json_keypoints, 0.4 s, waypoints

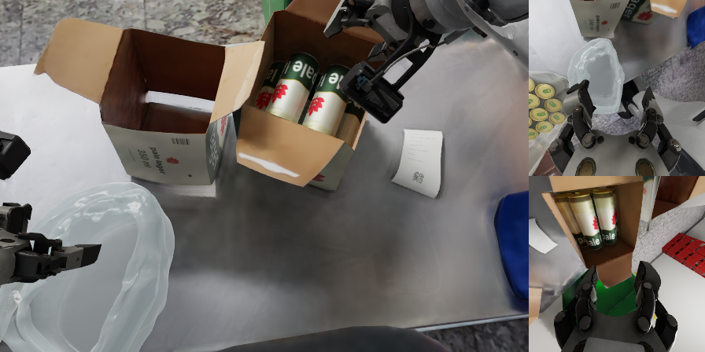R 574 -157 333, 33 40 -86, 45 73 51, 66. L 345 217 339, 31 -42 -85, -43 -86 27, 87. Camera 180 7 912, 35 -4 -94, -12 -99 0
{"right": {"points": [534.9, -204.9, 435.9, 554.6, -189.0, 310.9, 593.8, -125.8, 354.9]}, "left": {"points": [308.6, 266.9, 441.1, 322.6, 170.6, 353.0, 368.3, 262.7, 324.2]}}

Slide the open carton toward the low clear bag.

{"right": {"points": [567.6, -132.6, 410.3, 577.0, -156.6, 285.5, 615.6, -82.2, 303.5]}, "left": {"points": [315.6, 269.9, 431.9, 318.7, 168.9, 348.4, 369.1, 254.6, 313.2]}}
